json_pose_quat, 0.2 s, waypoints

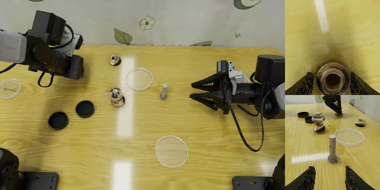R 248 -135 64, 18 97 -19, 98 -18 -1, 36. L 348 228 25, 48 -11 -87, -22 -98 0, 45. Camera -86 1 564, 54 2 -84, 2 -100 0
{"right": {"position": [0.248, -0.135, 0.064], "rotation": [0.410, -0.594, -0.491, -0.487], "gripper": 0.036}, "left": {"position": [0.348, 0.228, 0.025], "rotation": [0.028, 0.960, -0.107, 0.255], "gripper": 0.045}}

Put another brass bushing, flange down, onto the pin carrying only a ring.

{"right": {"position": [0.247, -0.136, 0.064], "rotation": [0.410, -0.591, -0.492, -0.491], "gripper": 0.037}, "left": {"position": [0.349, 0.228, 0.029], "rotation": [0.029, 0.961, -0.107, 0.253], "gripper": 0.001}}
